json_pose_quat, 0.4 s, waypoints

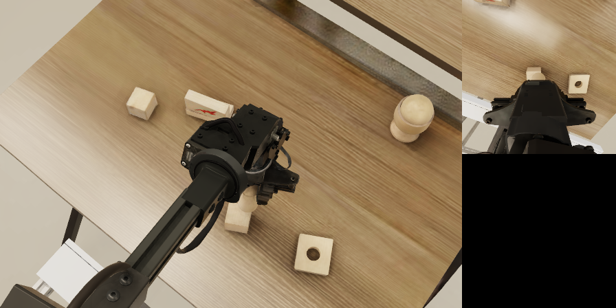R 248 30 103, 1 1 -100, 43 -90 0, 19. Camera 49 -94 749, 31 24 -92, 61 -80 0
{"arm": {"position": [0.248, 0.030, 0.103], "rotation": [0.002, -0.976, -0.219, -0.007], "gripper": 0.019}}

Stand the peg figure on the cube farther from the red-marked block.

{"arm": {"position": [0.233, 0.033, 0.093], "rotation": [0.002, -0.975, -0.223, 0.003], "gripper": 0.013}}
